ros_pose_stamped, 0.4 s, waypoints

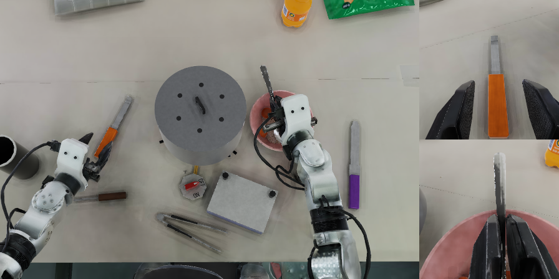R 446 -116 71, 84 41 -36, 43 -90 -1, 7. L 328 235 54, 87 -29 -40, -32 -95 -1, 39. Camera 93 -16 923, 29 3 -96, 10 -99 0
right_pose: {position: {x: 0.4457, y: -0.1161, z: 0.0709}, orientation: {x: -0.803, y: -0.181, z: -0.552, w: 0.130}}
right_gripper: {position: 0.0069}
left_pose: {position: {x: 0.3282, y: 0.2346, z: 0.0538}, orientation: {x: 0.825, y: -0.138, z: 0.542, w: 0.083}}
left_gripper: {position: 0.0392}

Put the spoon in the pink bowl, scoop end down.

right_pose: {position: {x: 0.4499, y: -0.1143, z: 0.0682}, orientation: {x: -0.793, y: -0.183, z: -0.566, w: 0.129}}
right_gripper: {position: 0.0000}
left_pose: {position: {x: 0.3279, y: 0.2343, z: 0.0543}, orientation: {x: 0.825, y: -0.138, z: 0.541, w: 0.088}}
left_gripper: {position: 0.0398}
